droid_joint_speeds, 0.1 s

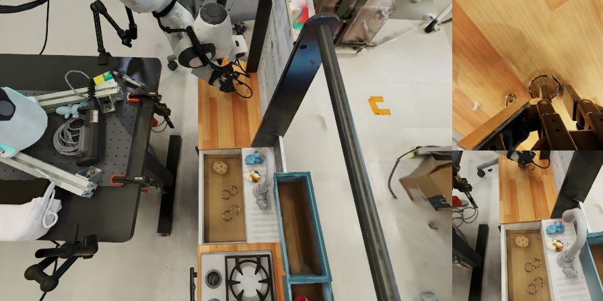R joints 20 63 10 -99 -6 170 -35, 541 348 125, 6 18 -98, -90 43 2, 23. Camera 592 -215 849, -3 33 -94, 100 8 0

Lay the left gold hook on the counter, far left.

[-0.16, -0.25, -0.02, -0.31, 0.07, 0.01, 0.04, 0.75]
